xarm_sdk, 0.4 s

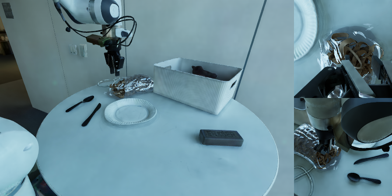R 564 86 128, 3 3 -100, 38 92 4, 40. Camera -59 -349 354, 83 34 -44, 39 -92 3
arm.set_servo_cartesian([563.8, 86.0, 128.1, 177.8, 0.9, 157.6])
arm.set_gripper_position(393)

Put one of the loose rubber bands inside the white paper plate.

arm.set_servo_cartesian([578.0, 71.7, 126.3, 179.8, 0.0, 158.4])
arm.set_gripper_position(388)
